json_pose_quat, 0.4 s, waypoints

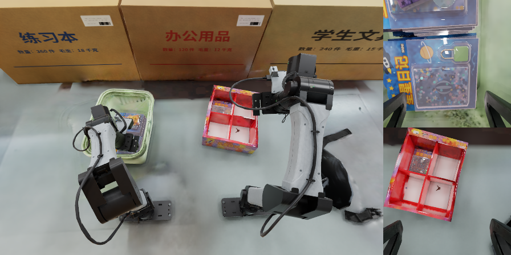R 274 -246 317, 47 -2 -88, 1 -100 3, 98. L 248 285 98, 20 -5 -98, -17 -99 2, 90. Camera -108 34 867, 49 -3 -87, -4 -100 1
{"right": {"position": [0.274, -0.246, 0.317], "rotation": [0.011, 0.970, 0.007, 0.244], "gripper": 0.098}, "left": {"position": [0.248, 0.285, 0.098], "rotation": [0.019, 0.991, -0.084, 0.100], "gripper": 0.090}}

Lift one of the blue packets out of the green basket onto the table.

{"left": {"position": [0.256, 0.288, 0.086], "rotation": [0.011, 0.990, -0.081, 0.116], "gripper": 0.088}}
